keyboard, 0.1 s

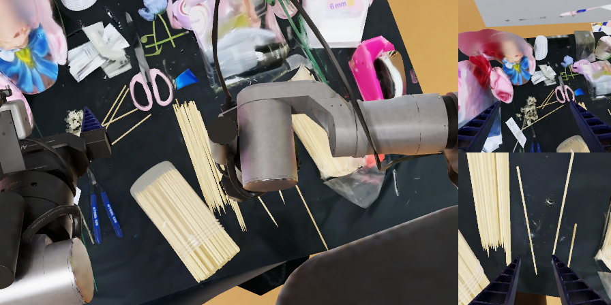R 52 970 153, -2 100 0, 90 2 44, 46. L -244 765 211, -15 58 80, 98 -3 21, 103. Camera 1009, 0 98 21, 100 0 0

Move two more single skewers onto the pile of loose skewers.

R> d2 f2 s1
